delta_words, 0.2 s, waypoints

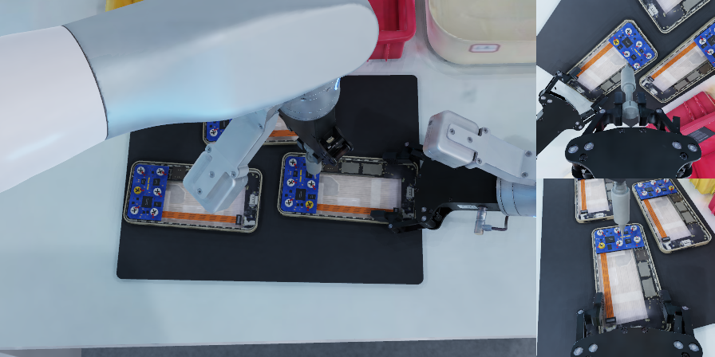R 71 837 268, -82 54 20, 24 -1 97, 63. L -15 736 283, 2 100 1, -68 0 73, 15. Camera 861, -8 94 32, 100 8 0

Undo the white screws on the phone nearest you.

R right 0 close 1 L left 2 down 1 near 3 cw 19 tipleft 1 close 15
